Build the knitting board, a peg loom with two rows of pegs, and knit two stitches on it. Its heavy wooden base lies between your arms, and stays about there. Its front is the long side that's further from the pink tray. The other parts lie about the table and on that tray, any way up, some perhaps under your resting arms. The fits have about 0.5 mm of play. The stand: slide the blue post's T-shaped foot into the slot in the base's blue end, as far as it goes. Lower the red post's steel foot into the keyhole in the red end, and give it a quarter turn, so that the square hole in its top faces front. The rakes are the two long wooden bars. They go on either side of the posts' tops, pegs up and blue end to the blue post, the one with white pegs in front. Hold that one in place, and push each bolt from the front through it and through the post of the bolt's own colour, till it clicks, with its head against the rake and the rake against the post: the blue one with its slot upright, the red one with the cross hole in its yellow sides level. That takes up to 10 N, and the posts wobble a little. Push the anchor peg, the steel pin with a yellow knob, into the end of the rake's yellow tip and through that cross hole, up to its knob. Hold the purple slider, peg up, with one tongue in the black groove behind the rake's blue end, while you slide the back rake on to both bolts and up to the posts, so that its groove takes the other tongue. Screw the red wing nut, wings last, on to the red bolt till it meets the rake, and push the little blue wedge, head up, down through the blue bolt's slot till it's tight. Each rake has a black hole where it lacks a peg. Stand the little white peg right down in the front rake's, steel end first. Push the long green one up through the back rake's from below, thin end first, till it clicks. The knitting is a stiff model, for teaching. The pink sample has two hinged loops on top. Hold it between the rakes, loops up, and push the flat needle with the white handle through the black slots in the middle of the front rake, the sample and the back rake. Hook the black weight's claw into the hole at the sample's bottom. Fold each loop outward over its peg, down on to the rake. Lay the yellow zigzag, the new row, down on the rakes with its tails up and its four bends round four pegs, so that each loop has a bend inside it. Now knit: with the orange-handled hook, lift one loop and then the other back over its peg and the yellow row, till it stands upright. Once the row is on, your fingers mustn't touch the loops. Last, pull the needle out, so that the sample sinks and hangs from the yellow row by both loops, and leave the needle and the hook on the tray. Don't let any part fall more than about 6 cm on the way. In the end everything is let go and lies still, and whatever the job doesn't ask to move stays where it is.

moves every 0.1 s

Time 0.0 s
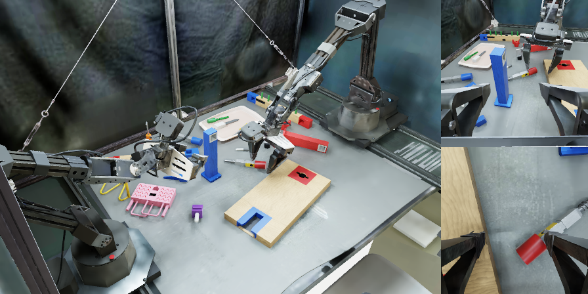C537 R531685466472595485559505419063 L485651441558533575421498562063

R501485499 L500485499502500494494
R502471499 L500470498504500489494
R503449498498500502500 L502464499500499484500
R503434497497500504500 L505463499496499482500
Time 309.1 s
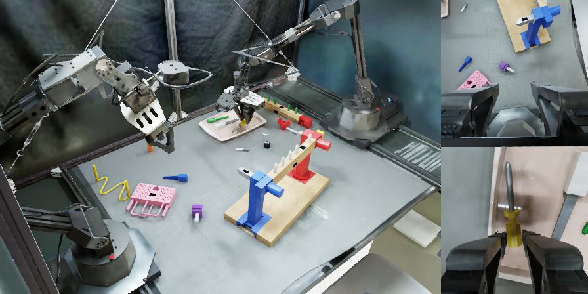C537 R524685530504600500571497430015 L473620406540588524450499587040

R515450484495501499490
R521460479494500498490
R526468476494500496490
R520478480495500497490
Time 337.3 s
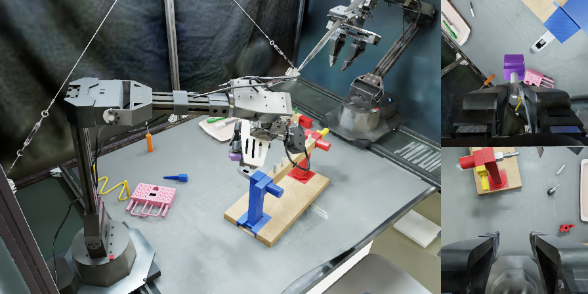C537 R584620498466590473562499421031 L507638427466581548514454588009

L514494508489514507492
L514494507489514507492
L515495507489514507492
L515496507489514507492
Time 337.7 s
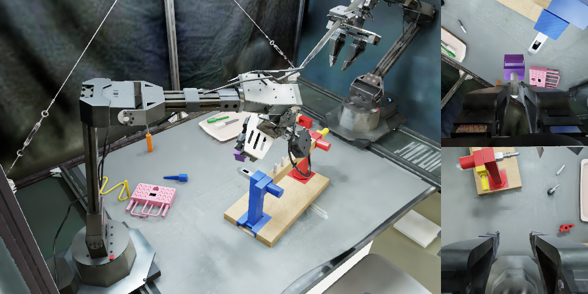C537 R584620498466590473562499421031 L511637429464583542536471589009

L515497506488514506492
L516498506488515505492
L517501506488515505492
L518503505488515504492
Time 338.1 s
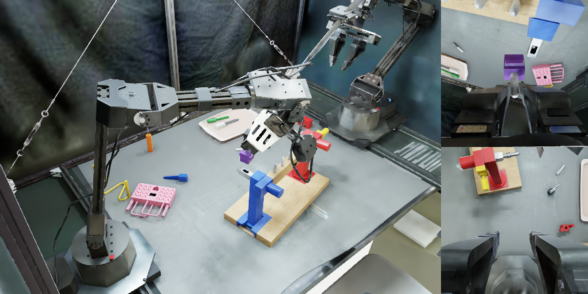C537 R584620498466590473562499421031 L515639430463585536555489583009

L519508501490512503492
L518510498493509501492
L517510496495507500492
L515507496496505499492
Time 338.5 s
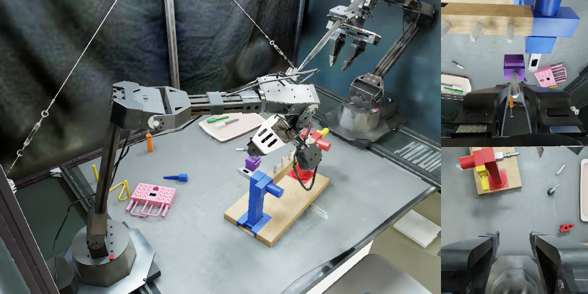C537 R584620498466590473562499421031 L519644430461586532563500577009

L513505496498503498492
L512503495499502497492
L512502494500502497492
L512501494500502496492
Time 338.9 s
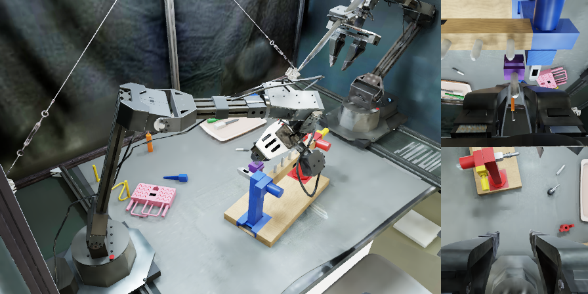C537 R584620498466590473562499421031 L521646429461586531565502576009

L511501495500501496492
L510501496500501497492
L509500496500501497492
L508498498500501497492
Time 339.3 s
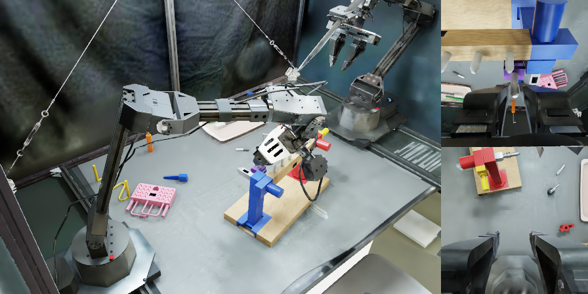C537 R584620498466590473562499421031 L523648427461586531565502576009

L507496499500500496492
L507495499500500496492
L507495499500500496492
L506496500500500496492
L506495500500501496492
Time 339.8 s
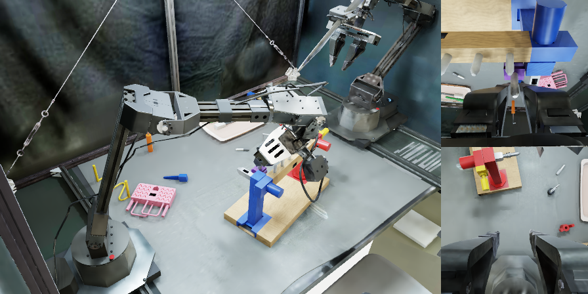C537 R584620498466590473562499421031 L523649427461587531565502576009

L506495500500501497492
L505495499500501497492
L505494500500501497492
L506495500500501497492
L505495500500500497492
L505495500500500497492
L506495500500501497492
L507494499500502497492
L509492497500503497492
L509491497500503496492
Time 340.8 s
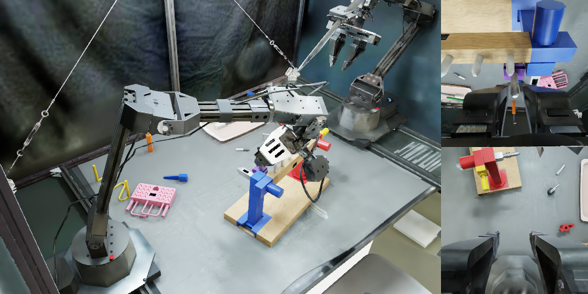C537 R584620498466590473562499421031 L524648427461587531566502575009

L508492498500502497492
L506493500500501497492
L505494500500501497492
L506495501500501497492
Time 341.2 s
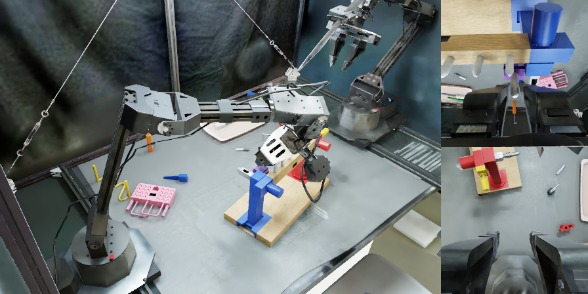C537 R584620498466590473562499421031 L524648426462587532566502575009

L506494500500501497492
L506495500500501497492
L505494500500501497492
L505495500500501497492
L506495500500502497492
L505495500500501497492
L505495500500501497492
L505494500500501497492
L508493499500501496492
L510492498500501495492
L511492497500501495492
L509493498500501496492
L507494498500501496492
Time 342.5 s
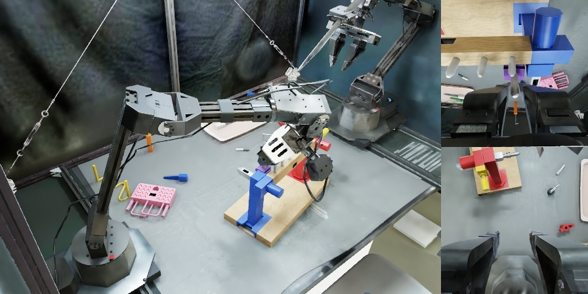C537 R584620498466590473562499421031 L525647426463587532567501575009

L506494499500501497492
L505494499500501497492
L506494499500501497492
L506494499500501496492
L506495499500501496492
L506495499500501496492
L505495499500501497492
L505494498500501497492
L504494498500501497492
L505495499500501497492
L505495499500501497492
L504495499
L504495499
L504494499
L504495499
L503495499
L504495499
L504495499
L504495499
L504495499
L504495499
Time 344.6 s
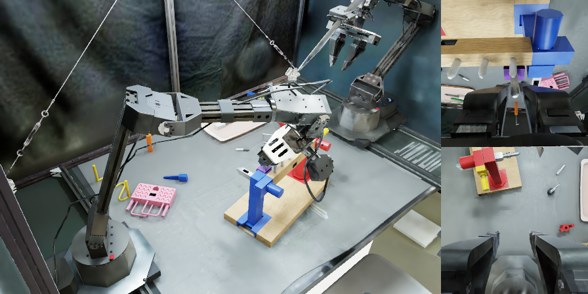C537 R584620498466590473562499421031 L526647426464587532567501574009

L503495498
L502495499
L502495499
L501495500
L501495500
L502495500
L501496500
L501496500
L501496500
L501496500
L501495500
L501496500
L501496500
L501496500
L501497500
L501497500
L501497500
L501497500
L501497500
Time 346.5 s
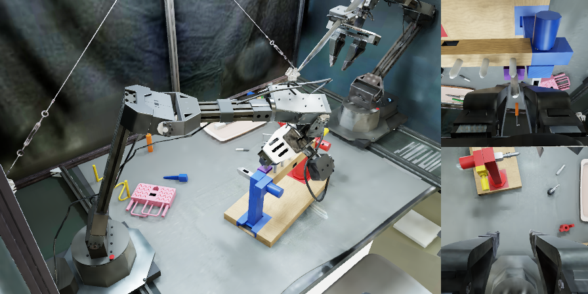C537 R584620498466590473562499421031 L526647426465588532567500574009

L501497500
L501498500
hold
hold
hold
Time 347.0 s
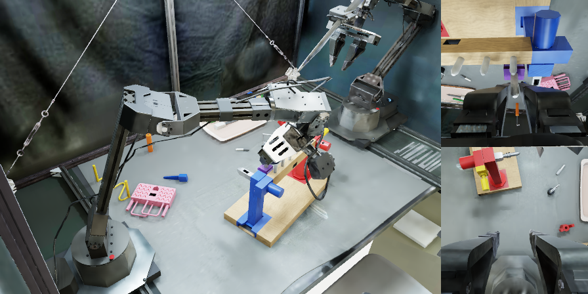C537 R584620498466590473562499421031 L526646426466588532567499574009

hold
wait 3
L501501498500500501492
L503502496500499502492
L503503496
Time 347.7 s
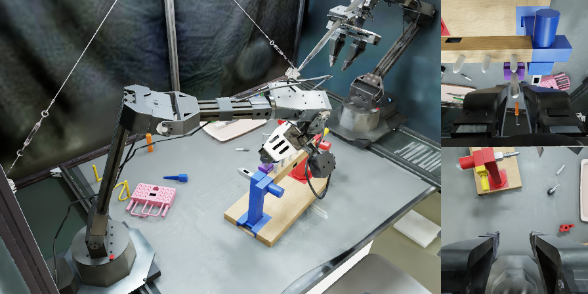C537 R584620498466590473562499421031 L527645426465588532567499574009

L502506497
L502506497
L502507497
L502506497
L502506497
L502507497
L502507497
L502507497
L502506497
L502506497
L502506497
L502506497
L502507497
L502508497
L502510497498501502492
L502509497
L502509497
L501509497
L502509498
L502509498
L501509498
L501509498
L502508498
L501508498
L502509497
L501509498
L501509498
L501509497
L501509498
L501509498
L501509498
L501509498
L501509498
L501509498
L501509498
L501508498
L501508498
L501509498
L501509498
L501508498
L501508498
L501508498
L501508498
L501509497
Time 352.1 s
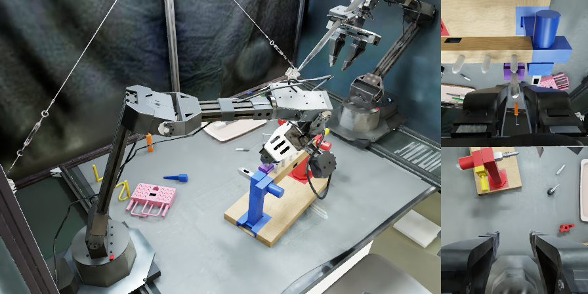C537 R584620498466590473562499421031 L527646425465588532566500575009

L501509497
L500507496
L500507496
L500506497
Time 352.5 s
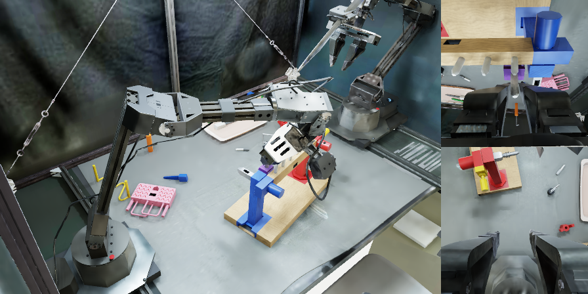C537 R584620498466590473562499421031 L527646426465588532567500575009

L500505496
L500506496
L500505496
L500505496
L500505496
L500505496
L500506496
L500504498
L498502500
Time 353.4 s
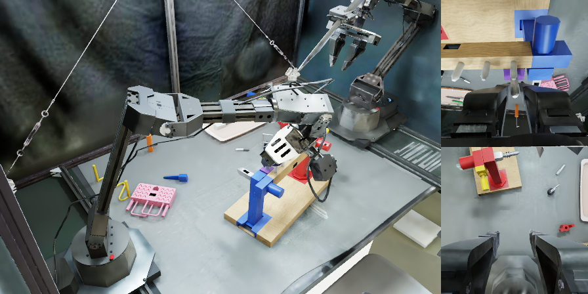C537 R584620498466590473562499421031 L527647425465588531567501574009

L498503500
L498503500
L498502500
L498503500
L498503500
L498502499
L498502500
L498503500
L497502501
L496500501
L496500502
L497500501
L496499501
L496500501
L496500501
L497501501
L497501501
L496500501
L497500501
L497500501
L496500501
L496500501
L497500501
L497500501
L496500501499500500492
L496500501
L497500501
L496500501
L497500501
L497500501
L497501501
L497500501
L497500501
L496500501
L497500501
L497501501
L497501501
L497500501
L497499501499499500492
L498498501
L497499502
L498498502
L498498502
L498498502
L498498502
L497498501
L498498502
L498498502
L498498501
L498498502
L498498502
L498498502
L498498502
L497497503500499499492
L497496504
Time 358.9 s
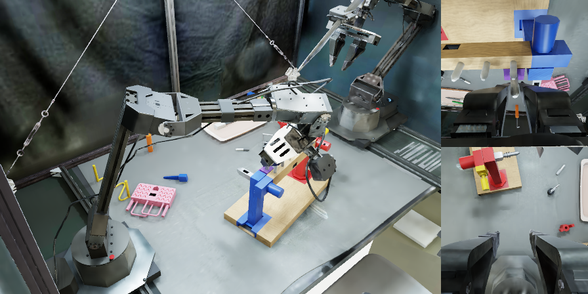C537 R584620498466590473562499421031 L527647425466589531568501574009

L497495503
L497495502
L497495503
L497496503
L497496503
L497496503
L497496503
L497496503
L497496502
L497496503
L497496503
L497496502
L497496503
L498498502
L500500500
L500500501500500500492
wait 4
R492493501500505499513 L500499500
R484486503501511498513
R473491508501518498507
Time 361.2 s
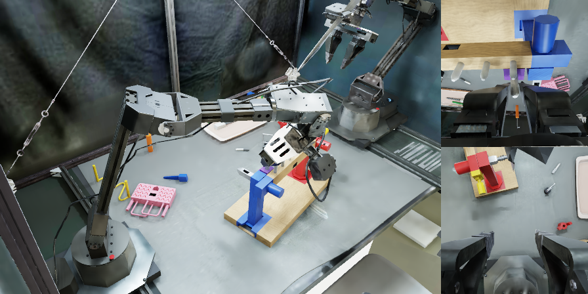C537 R581618498466591476555499417044 L527647425466589531568501574009

R468500511501521498500
R466509515500522498500
R466514517500522498500
R468519520500522498500
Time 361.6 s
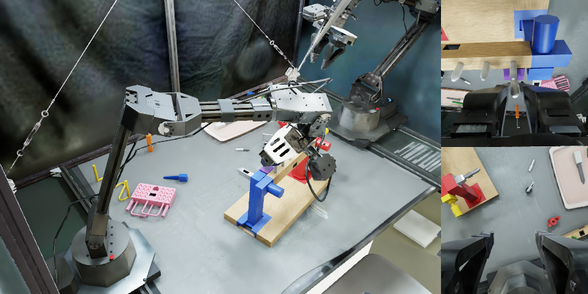C537 R570621503464592486532498405044 L527647425466589531568501574009

R470523522500522497500
R480516517500515498500
R483517518501514498500
R482521521501516498500
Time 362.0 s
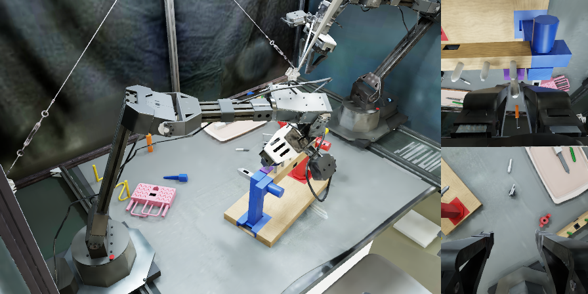C537 R562627509465593494512498401044 L527647425466589530568501574009

R484519519500514499500
R485520522500515499500
R485523525500516498500
R488521523500514498500
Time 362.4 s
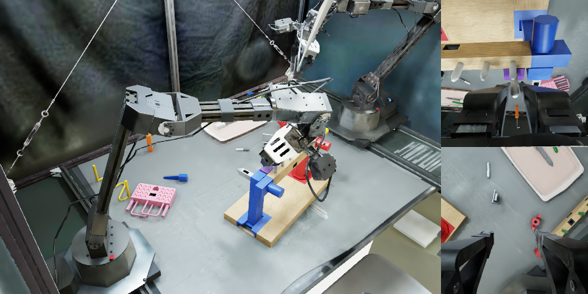C537 R557635517466594500494498400044 L527647425466589530568501574009

R490522525500515498500
R490525527501516499500
R491523526501515499500
R494524527500515499500
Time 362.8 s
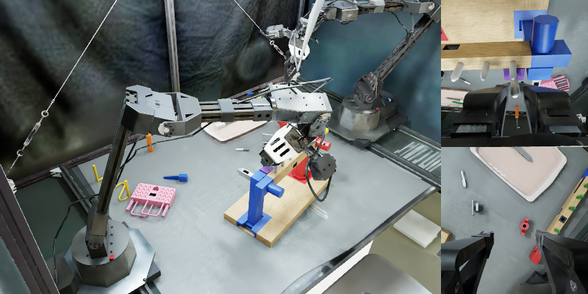C537 R554643525469595506476498403044 L527647425466589530568501574009

R495526529500515498500
R497526528500515498500
R498526529500515499500
R501528529500515499500
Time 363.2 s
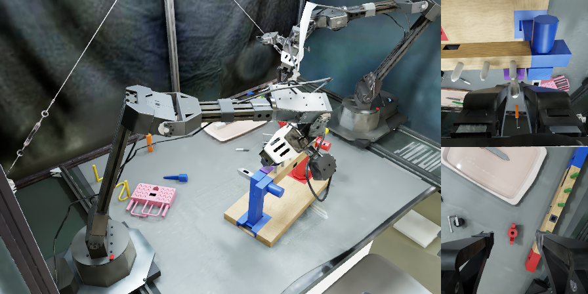C537 R552652534473596511459499409044 L527647425466589530568501574009

R501528529500515499500
R504529529500515499500
R506530528500515499500
R507531528500515499500
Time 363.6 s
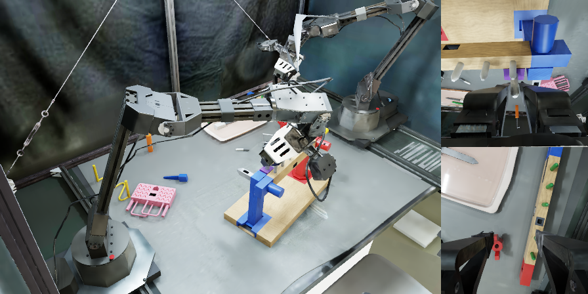C537 R553663544477596515443499418044 L527647425466589530568501574009

R506520519500509499500
R506520516500508499500
R507521515500508499500
R508522516500509500500
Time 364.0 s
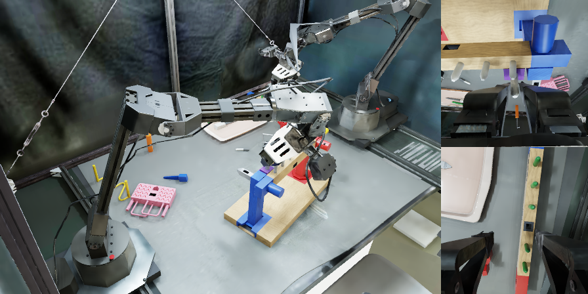C537 R555671550480597517435500424044 L527647425466589530568501574009

R507518514500507500500
R506516511500505500500
R505513508500504500500
R504511505500503500500
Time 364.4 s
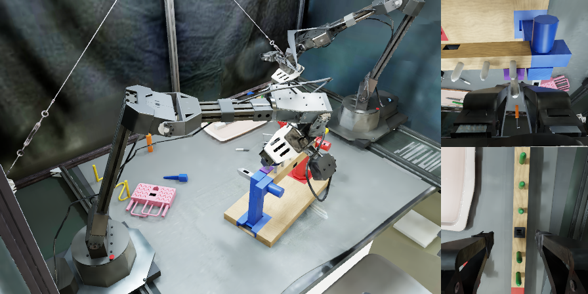C537 R556676553481597517431499428044 L527647425466589530568501574009

R504509504
R503508504500502500500
R504508504
R504508504
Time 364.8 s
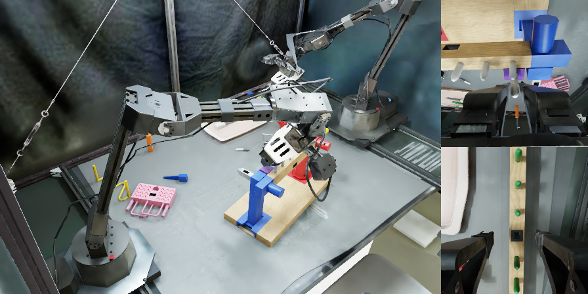C537 R557679554482597517430499429044 L527647425466589530568501574009

R503506504500502500500
R503503503
R502501502
R503500501
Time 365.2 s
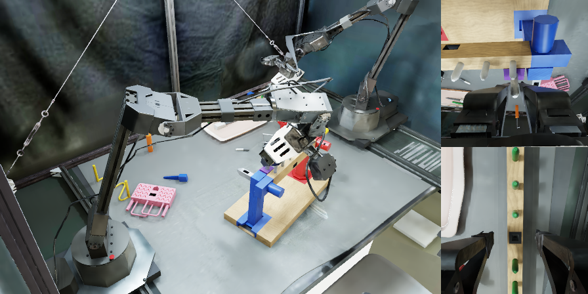C537 R557681554482597517429499430044 L527647425466589530568501574009

R503500501
R503500501
R502500501
R502499501
R502500501
R503500501
R502500501
R503500501
R502499501
R502499501
R501506503
R499512504
R499511503
R500510503
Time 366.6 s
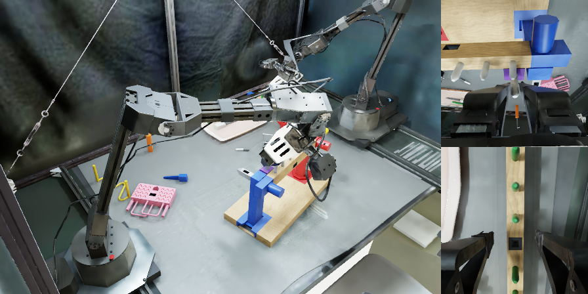C537 R556684555482597517429499430044 L527647425466589530568501574009

R501510503
R501510504
R501507503
R501506502
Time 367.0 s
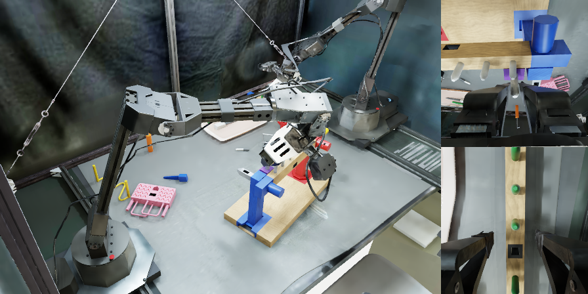C537 R556687556482597517429499430044 L527647425466589530568501574009

R501507502
R501507503
R501507503
R502505502
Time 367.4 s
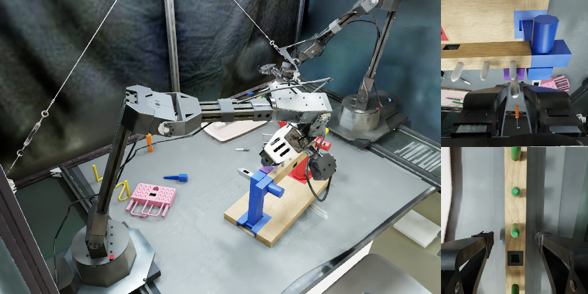C537 R555690556482597517429499430044 L527647425466589530568501574009

R502502501
R502500501
R503500501
R503499501
R503499501
R503499501
R503499501
R503499501
R502499501
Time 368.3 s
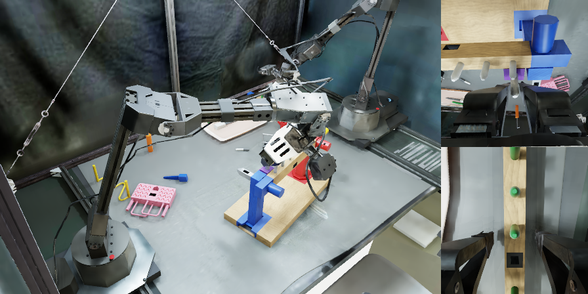C537 R555691556482597517429499430044 L527647425466589530568501574009

R502499501
R501498501
R500498501
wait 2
R500498500
hold
R499498500
R500497501
R500497501501500501460
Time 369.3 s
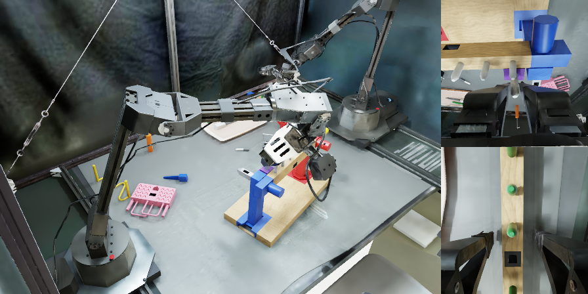C537 R556691556483597517429500430037 L527647425466589530568501574009

R500498500501500501460
R499498500500501501471
R499498500500500501481
R499498500500500501481
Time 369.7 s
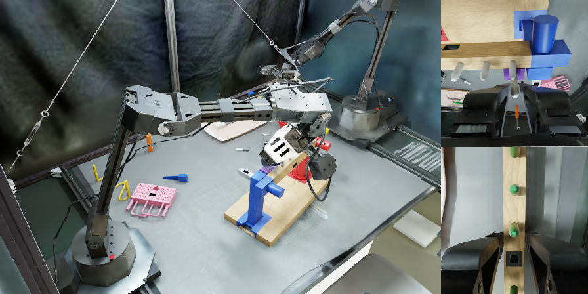C537 R556691556483597518428500430020 L527647425466589530568501574009

R499498500500500501481
R499498500
R499498500
R499498500
hold
R499498500
R499498500
R499498500
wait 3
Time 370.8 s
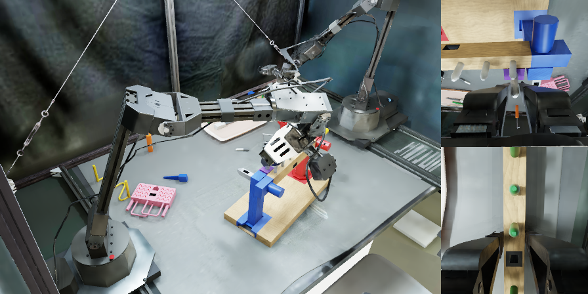C537 R556691556482597517428499431020 L527647425466589530568501574009

hold
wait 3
R500487500
R500475500
R495459503
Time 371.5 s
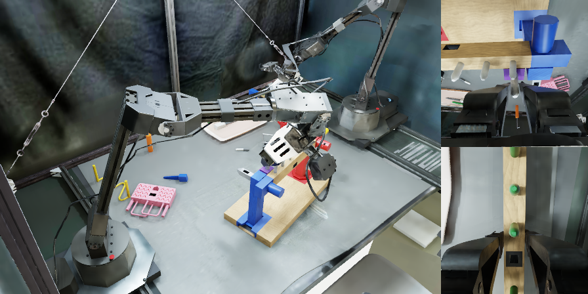C537 R557686556483597517429500430020 L527647425466589530568501574009

R490447506501501500490
R487438509502500500490
R486434510502499500490
R487431509503497499490
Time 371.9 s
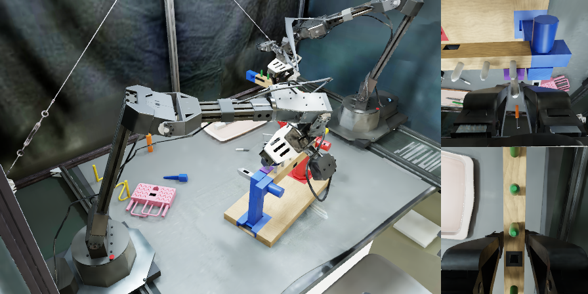C537 R554666558484597519429502429020 L527647425466589530568501574009

R489430509504495498490
R491429507505492496490
R492429505505489495490
R491430500506485494490
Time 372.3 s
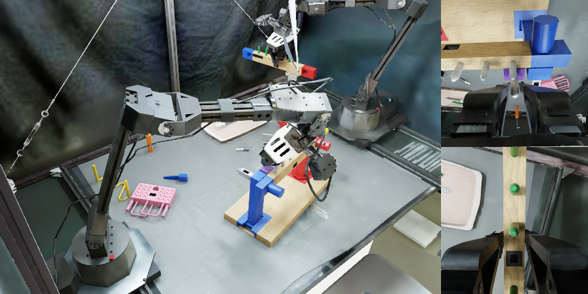C537 R552642561488597522438510422020 L527647425466589530568501574009

R491431497507483494490
R489439493506481493490
R486446490506481492490
R483455486505480493490
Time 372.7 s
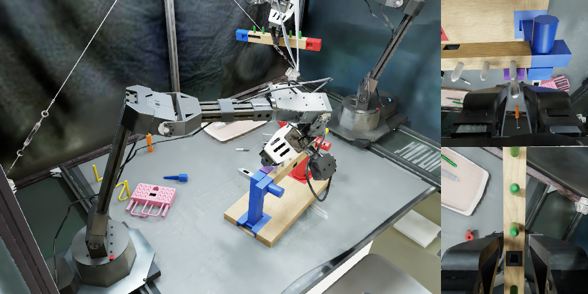C537 R549622558490596526460520411020 L527647425466589530568501574009

R480461483504480494490
R477468479503480495490
R474473475502479495490
R473480471501479496490
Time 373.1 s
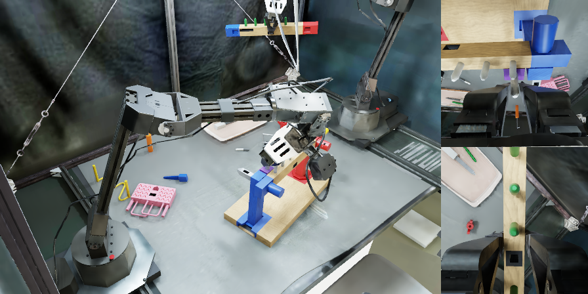C537 R541611551490596526486525404020 L527647425466589530568501574009

R472485469500480497490
R479490478500486498490
R480495477500487498490
R477496472499485499490
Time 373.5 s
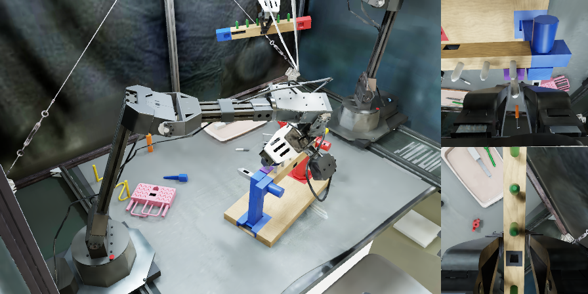C537 R534608542489596524506525403020 L527647425466589530568501574009

R479496473499486499490
R479499469498486500490
R478501467498486500490
R478501466498486500490
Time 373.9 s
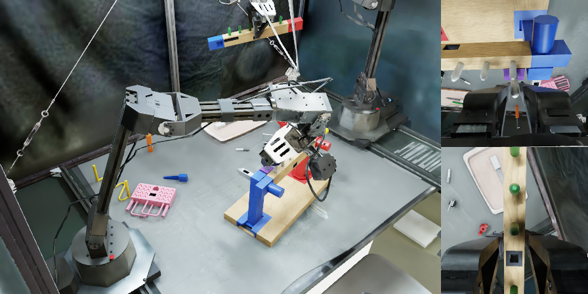C537 R527609532486597520524523406020 L527647425466589530568501574009

R479503464497486500490
R480505462497486501490
R481506464497487501490
R485504472497490501490
